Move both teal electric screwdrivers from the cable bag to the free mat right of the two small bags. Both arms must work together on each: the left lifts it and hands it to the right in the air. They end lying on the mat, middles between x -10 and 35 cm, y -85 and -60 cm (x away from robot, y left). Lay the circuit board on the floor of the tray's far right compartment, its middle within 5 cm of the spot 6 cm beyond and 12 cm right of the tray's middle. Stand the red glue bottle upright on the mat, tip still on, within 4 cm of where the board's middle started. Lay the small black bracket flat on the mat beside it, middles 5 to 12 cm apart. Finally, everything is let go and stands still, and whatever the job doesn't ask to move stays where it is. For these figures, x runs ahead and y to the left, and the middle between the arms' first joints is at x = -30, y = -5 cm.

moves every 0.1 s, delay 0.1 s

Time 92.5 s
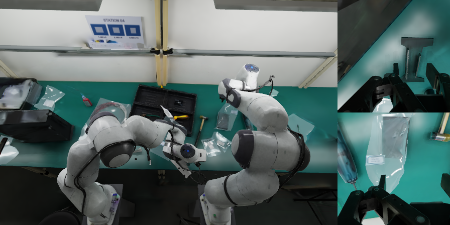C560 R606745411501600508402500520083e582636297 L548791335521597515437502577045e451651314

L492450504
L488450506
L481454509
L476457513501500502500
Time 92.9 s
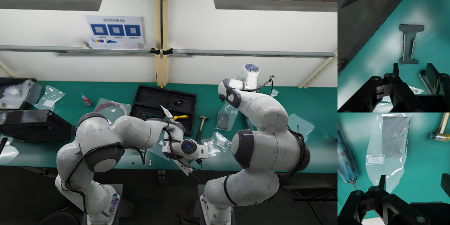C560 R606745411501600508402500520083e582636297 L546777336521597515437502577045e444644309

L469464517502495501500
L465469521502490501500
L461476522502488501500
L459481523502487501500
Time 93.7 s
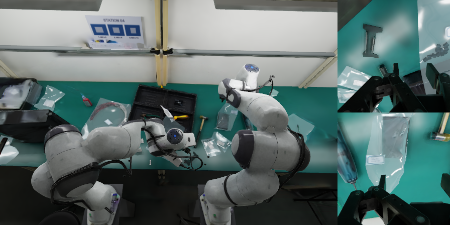C560 R606745411501600508402500520083e582636297 L523766347515597521421499561045e431635291

L462490527502489499500
L462490527502490499500
L463489527502490499500
L464489527502490499500
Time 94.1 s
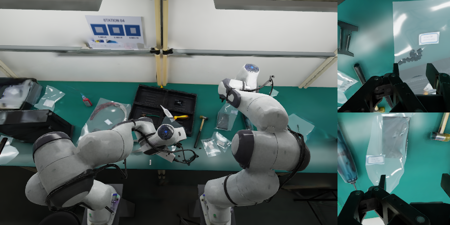C560 R606745411501600508402500520083e582636297 L511765354512597523414498551045e428634286

L465489527502490498500
L465490527502490498500
L465490527502490498500
L465490527502490498500
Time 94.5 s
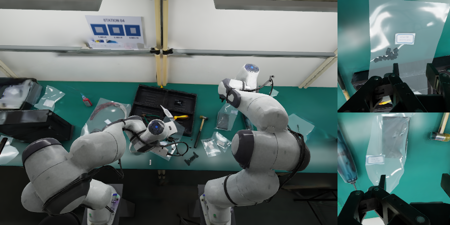C560 R606745411501600508402500520083e582636297 L499764361508597525408498540045e425634281

L465490527502490498500
L465490527502490499500
L465490527502490499500
L465490527502490499500
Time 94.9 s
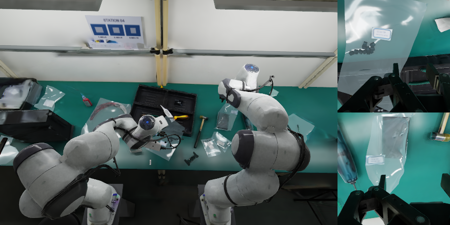C560 R606745411501600508402500520083e582636297 L484763369505596527404497526045e423633278

L465490527502490499500
L464490527502489499500
L464490528502489499500
L464491528502489499500
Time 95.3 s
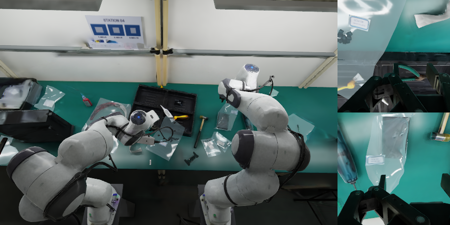C560 R606745411501600508402500520083e582635297 L472762376502596528401497514045e421633277

L464491528502489499500
L463491529502489500500
L463491529502489500500
L462491530502489500500
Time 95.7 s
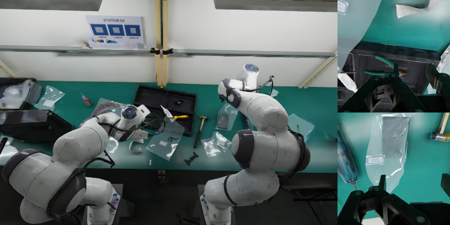C560 R606745411501600508402500520083e582635297 L461761381499596528400498503045e421633277

L463491530502489500500
L463490531502488501500
L464490533502488501500
L465490534502488501500
